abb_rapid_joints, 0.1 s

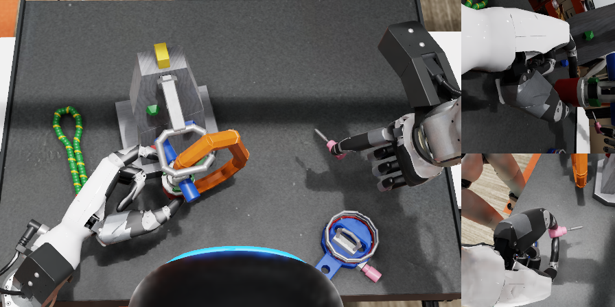R joints -58 -51 22 17 74 92 -18, 341 -143 133, 15 77 -62, 37 -62 -69, 12, tips 5 87 180, -5 117 177, -14 82 116, -32 84 115, -51 89 116. L joints -6 30 -15 23 -19 -39 -20, 293 58 146, 16 -98 8, -97 -17 -17, 36, tips -3 -72 184, -12 -126 180, -21 -81 116, -38 -83 114, -56 -87 113. Camera 2 17 861, 42 -3 -91, -1 -100 3
T_ROB_R: MoveAbsJ [-58.5,-51.4,21.6,17.0,74.5,91.9,-18.0], vmax, fine, tool0;
T_ROB_R: g_MoveTo 12.2;
T_ROB_R: Set_thumb [5.1,87.0,180.0];
T_ROB_R: Set_index [-5.2,116.8,177.0];
T_ROB_R: Set_middle [-14.5,81.6,116.0];
T_ROB_R: Set_ring [-32.0,83.7,115.0];
T_ROB_R: Set_little [-50.6,88.6,116.1];
T_ROB_L: MoveAbsJ [-6.1,30.0,-14.9,23.1,-19.4,-39.2,-19.8], vmax, fine, tool0;
T_ROB_L: g_MoveTo 36.1;
T_ROB_L: Set_thumb [-3.0,-71.8,184.2];
T_ROB_L: Set_index [-12.1,-125.8,179.8];
T_ROB_L: Set_middle [-20.9,-81.1,115.9];
T_ROB_L: Set_ring [-37.7,-82.6,113.7];
T_ROB_L: Set_little [-55.7,-87.2,112.7];

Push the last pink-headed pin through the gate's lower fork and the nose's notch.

T_ROB_R: MoveAbsJ [-56.2,-53.6,20.3,19.4,78.7,91.8,-9.0], vmax, fine, tool0;
T_ROB_R: g_MoveTo 0.0;
T_ROB_R: Set_thumb [5.1,86.1,180.3];
T_ROB_R: Set_index [-5.3,117.1,177.1];
T_ROB_R: Set_middle [-14.4,81.7,115.7];
T_ROB_L: MoveAbsJ [-6.1,30.0,-15.0,23.2,-19.5,-39.3,-19.8], vmax, fine, tool0;
T_ROB_L: g_MoveTo 0.0;
T_ROB_L: Set_thumb [-2.9,-71.3,184.3];
T_ROB_L: Set_index [-12.1,-125.2,179.7];
